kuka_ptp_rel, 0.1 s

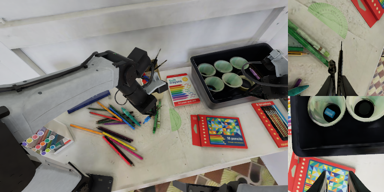R joints -29 96 83 -66 -23 -38, 335 -338 171, 35 26 -90, 24 -95 -18, 26. L joints -28 97 72 -57 29 14, 255 6 123, -12 -49 -86, -67 -60 44, 12. Camera 58 -1 567, 51 9 -86, 10 -99 -4

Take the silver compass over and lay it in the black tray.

R: PTP_REL {A1 0.49, A2 -2.16, A3 -1.68, A4 -1.65, A5 -0.87, A6 0.92}
R: GRIP(25.9)
L: PTP_REL {A1 -0.27, A2 -0.01, A3 -0.14, A4 1.69, A5 1.12, A6 -3.04}
L: GRIP(0.0)
